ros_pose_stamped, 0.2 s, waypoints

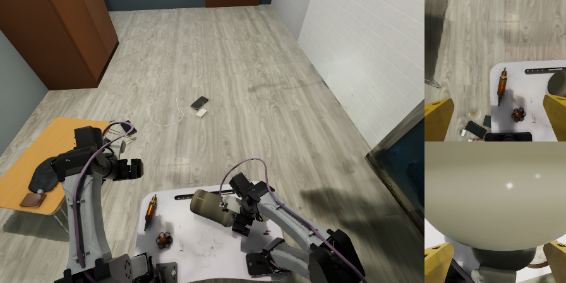R 154 -137 73, 3 10 -99, 90 -44 -2, 94. L 276 273 296, 43 -2 -90, 1 -100 2, 94. Camera -92 -10 881, 62 -4 -78, -9 -100 -2
right_pose: {position: {x: 0.1542, y: -0.1369, z: 0.0733}, orientation: {x: -0.848, y: -0.527, z: -0.041, w: 0.035}}
right_gripper: {position: 0.0944}
left_pose: {position: {x: 0.2761, y: 0.2732, z: 0.2961}, orientation: {x: 0.975, y: 0.008, z: 0.222, w: 0.010}}
left_gripper: {position: 0.0944}

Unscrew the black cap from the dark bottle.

right_pose: {position: {x: 0.1610, y: -0.1308, z: 0.0653}, orientation: {x: -0.854, y: -0.516, z: -0.053, w: 0.035}}
